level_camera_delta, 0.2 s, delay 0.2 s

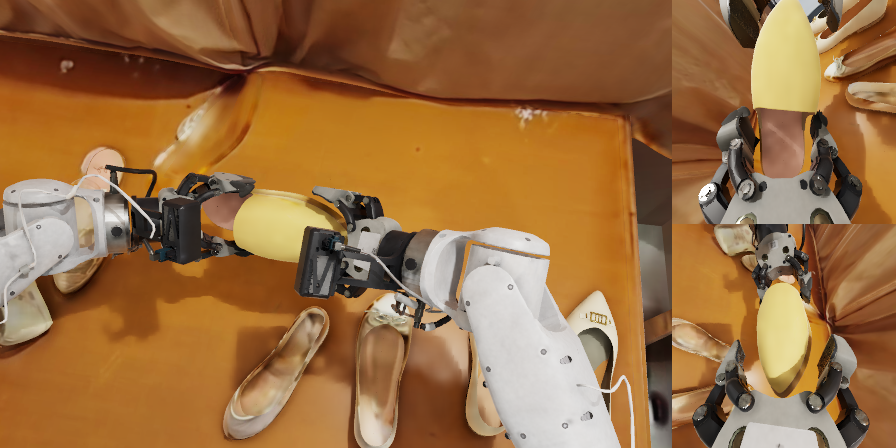R -30 681 267, -80 45 39, 18 -44 88, 107. L -113 721 308, 95 25 17, -3 61 -79, 76. Camera 911, 0 92 38, 100 0 0

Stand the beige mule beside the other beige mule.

R541478482500501500502 L500500500500500500459
